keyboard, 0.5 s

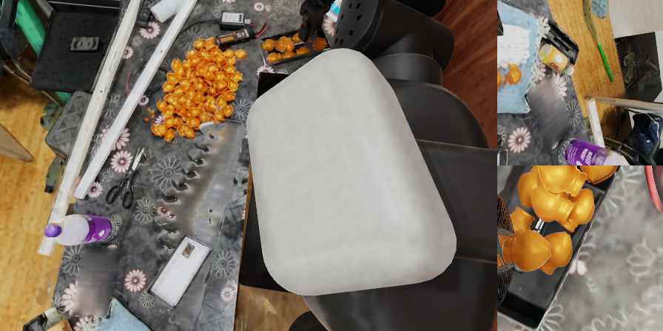R 209 846 660, 4 100 2, 74 -5 67, 29. L -270 648 -364, -70 57 43, 52 -1 85, 92. Camera 900, 0 97 23, 100 0 0

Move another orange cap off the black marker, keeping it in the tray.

R> d20 r1 w18 q20 l2 x11
